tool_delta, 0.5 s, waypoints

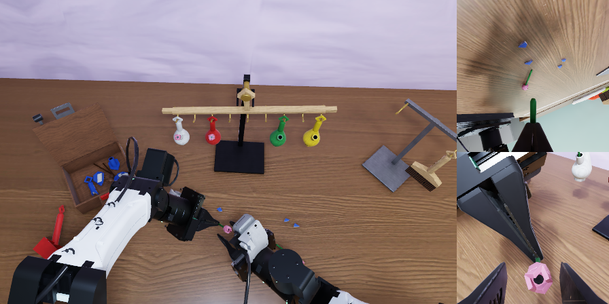R 13 710 187, -68 31 67, 70 1 71, 37. L -19 734 217, 73 68 -2, 37 -37 85, 3. Camera 849, 2 88 47, 100 -2 0

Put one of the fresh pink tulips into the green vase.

R501504501499501500463 L500500500500500500497
